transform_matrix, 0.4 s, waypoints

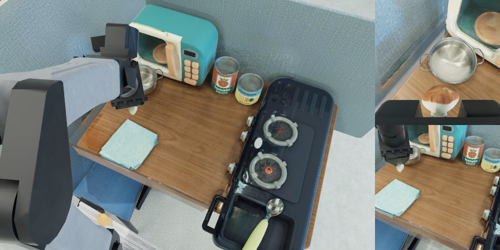R 334 136 59, 46 35 -82, 60 -80 0, 13. Camera 37 -150 607, 47 21 -86, 41 -91 0
matrix: 0.651 0.604 0.459 0.334 0.492 -0.797 0.351 0.136 0.578 -0.003 -0.816 0.059; gripper: 0.013

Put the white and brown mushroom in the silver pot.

matrix: 0.783 0.180 0.596 0.391 0.143 -0.984 0.110 0.167 0.606 -0.001 -0.795 0.066; gripper: 0.006
